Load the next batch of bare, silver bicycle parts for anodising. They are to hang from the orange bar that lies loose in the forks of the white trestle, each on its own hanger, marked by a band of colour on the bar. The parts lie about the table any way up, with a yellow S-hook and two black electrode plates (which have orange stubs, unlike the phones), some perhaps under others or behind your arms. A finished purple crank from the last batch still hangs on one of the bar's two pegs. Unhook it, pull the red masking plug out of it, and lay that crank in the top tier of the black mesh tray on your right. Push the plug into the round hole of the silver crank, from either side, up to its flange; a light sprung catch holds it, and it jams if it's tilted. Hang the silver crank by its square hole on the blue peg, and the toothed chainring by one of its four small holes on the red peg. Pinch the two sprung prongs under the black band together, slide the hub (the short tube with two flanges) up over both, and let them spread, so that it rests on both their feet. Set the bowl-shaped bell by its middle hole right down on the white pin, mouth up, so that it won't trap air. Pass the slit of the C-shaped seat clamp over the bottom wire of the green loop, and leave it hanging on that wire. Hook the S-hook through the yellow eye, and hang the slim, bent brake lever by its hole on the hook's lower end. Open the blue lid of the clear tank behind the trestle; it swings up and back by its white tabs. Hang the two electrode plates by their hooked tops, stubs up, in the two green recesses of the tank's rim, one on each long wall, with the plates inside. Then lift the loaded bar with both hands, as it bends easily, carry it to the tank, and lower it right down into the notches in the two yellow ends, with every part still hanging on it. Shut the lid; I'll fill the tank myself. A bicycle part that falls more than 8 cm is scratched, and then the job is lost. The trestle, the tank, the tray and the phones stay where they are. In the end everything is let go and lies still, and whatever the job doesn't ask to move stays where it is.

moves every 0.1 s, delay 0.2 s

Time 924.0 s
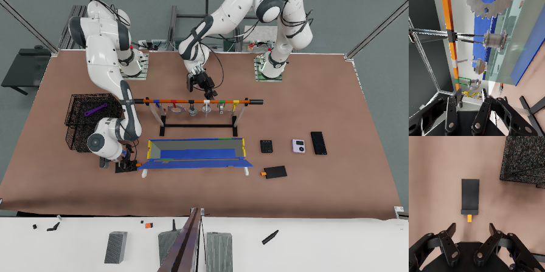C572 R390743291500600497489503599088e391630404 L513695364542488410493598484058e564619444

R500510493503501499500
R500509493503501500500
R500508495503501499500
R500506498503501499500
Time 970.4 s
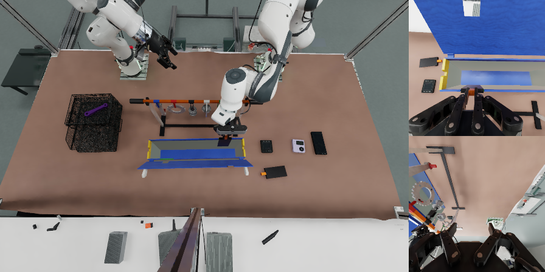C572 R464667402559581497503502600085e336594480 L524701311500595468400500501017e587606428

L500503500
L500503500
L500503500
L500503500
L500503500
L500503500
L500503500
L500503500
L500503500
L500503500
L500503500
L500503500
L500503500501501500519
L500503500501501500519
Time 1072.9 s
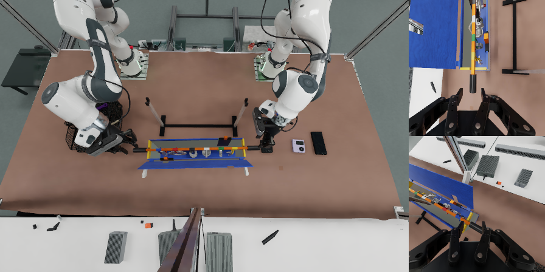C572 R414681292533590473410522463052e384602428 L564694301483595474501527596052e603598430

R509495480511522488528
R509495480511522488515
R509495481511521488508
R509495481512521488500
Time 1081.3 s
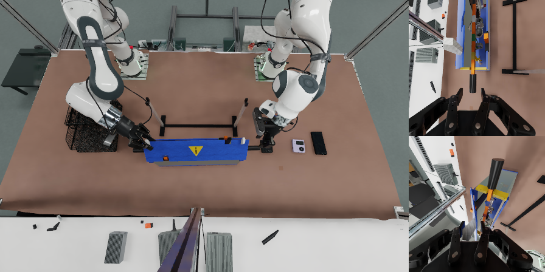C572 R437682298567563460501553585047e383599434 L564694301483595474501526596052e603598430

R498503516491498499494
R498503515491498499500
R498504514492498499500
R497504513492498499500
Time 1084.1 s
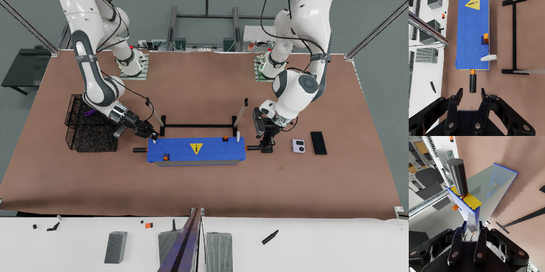C572 R436699312577546455501570572036e380597435 L564694301483595474501526596052e603598430

R501499498
hold
hold
hold
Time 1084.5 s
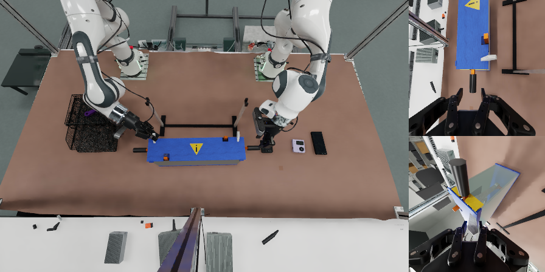C572 R437699311577546455500570571036e381598435 L564694301483595474501526596052e603598430

R500500501500500500518
R500500502500500500518
R500500502500500500518
R500500502500500500505
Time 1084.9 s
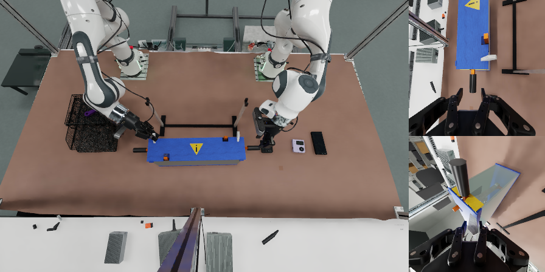C572 R437699311577545455500570571048e381598435 L564694301483595474501526596052e603598430

R494497505
R488493508
R477487515
R469481521
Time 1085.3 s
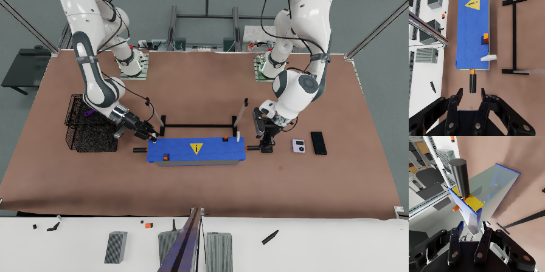C572 R436699311576545454501570571054e380597435 L564694301483595474501526596052e603598430

R473481523
R474478527
R477479528
R479481528
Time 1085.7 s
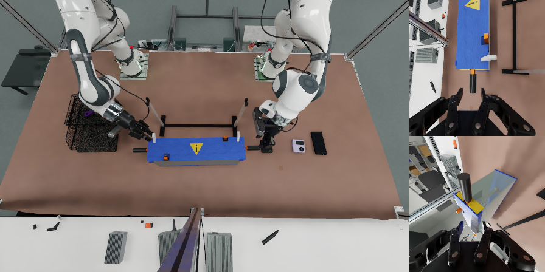C572 R429696312575545453502571571054e377596437 L564694301483595474501526596052e603598430

R481483526
R484485525
R487487523502498500500
R489489521502498500500
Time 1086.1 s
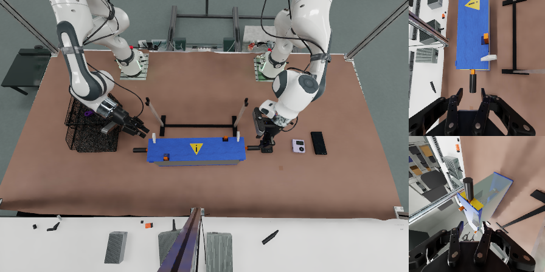C572 R424692316576545453501571570054e372594442 L564694301483595474501526596052e603598430

R489489520503498500500
R489490519503498500500
R489490519
R491491518
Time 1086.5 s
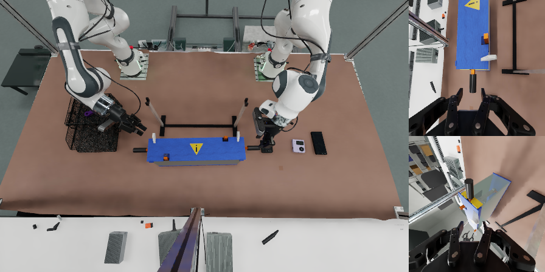C572 R422691318576546453500571570054e370592444 L564694301483595474501526596052e603598430

R494492517
R496493516
R497494515
R497493512
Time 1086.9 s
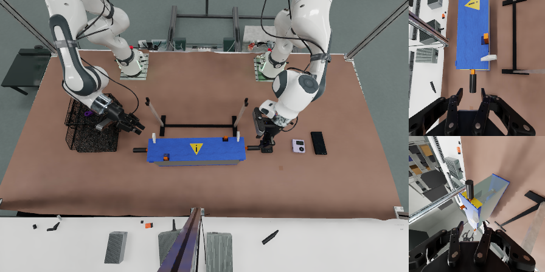C572 R420690319576546454500571570054e368592446 L564694301483595474501526596052e603598430

R498494509
R499496505
hold
R501502499
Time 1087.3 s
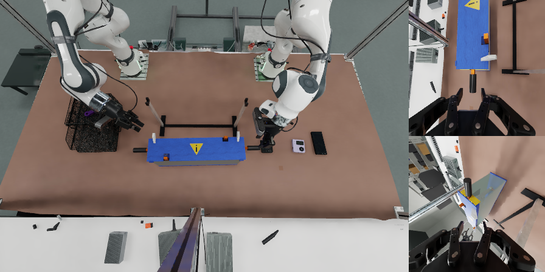C572 R419688322577546455500570571054e366591448 L564694301483595474501526596052e603598430

R501503497
R501503497
R501503497
R501503497
R501503497
R501503497
R501503497
R501503497
R500503497
R500502496
R500501496
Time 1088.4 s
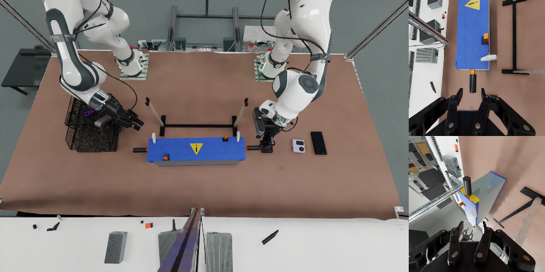C572 R420688323577546456500570572054e366591449 L564694301483595474501526596052e603598430

R500500496
R500500497
hold
hold
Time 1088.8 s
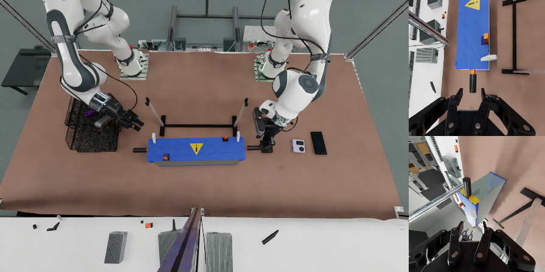C572 R419688322577546455500570572054e366591448 L564694301483595474501526596052e603598430

hold
hold
hold
hold
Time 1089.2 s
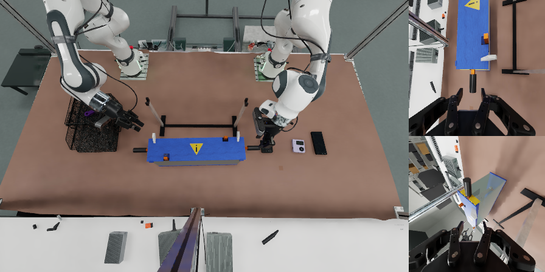C572 R419688322577546455499570572054e366591448 L564694301483595474501526596052e603598430

hold
hold
hold
hold
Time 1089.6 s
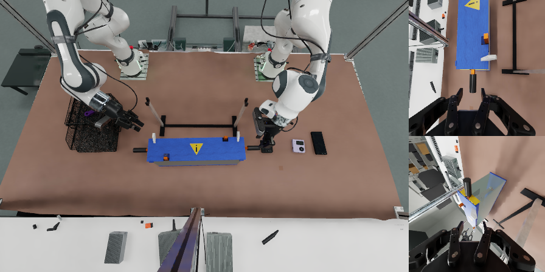C572 R419688322577546455499570572054e366591448 L564694301483595474501526596052e603598430

hold
hold
hold
hold
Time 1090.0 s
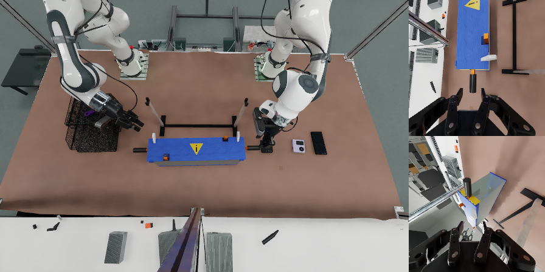C572 R419688322577546455500570572054e366591448 L564694301483595474501526596052e603598430

hold
hold
hold
hold
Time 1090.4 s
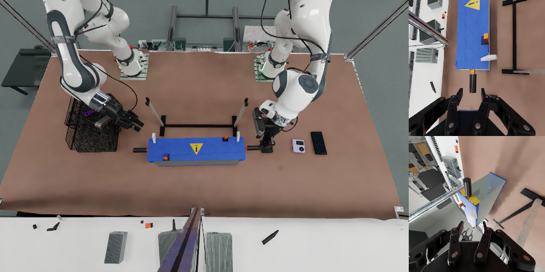C572 R419688322577546455500570572054e366591448 L564694301483595474501526596052e603598430

done
